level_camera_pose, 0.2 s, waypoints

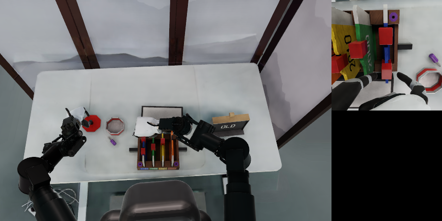R -77 1145 420, -1 100 -4, -100 -1 0, 34, tips -31 127 185, -36 176 193, -34 130 137, -57 132 135, -75 133 133. L -342 1215 533, 45 88 12, -27 0 96, 31, tips 48 127 182, 54 173 190, 48 129 136, 70 131 131, 89 132 128. Camera 1275, 2 90 43, 100 -2 0
R481786355499600496400499500034t500500500i500500500m500500500r500500500l500500500 L415804383545588512473500596031t500500500i500500500m500500500r500500500l500500500

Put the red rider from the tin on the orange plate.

R480788355499600495400499500022t501502499i500497500 L415804383545588512473500596036i500499500
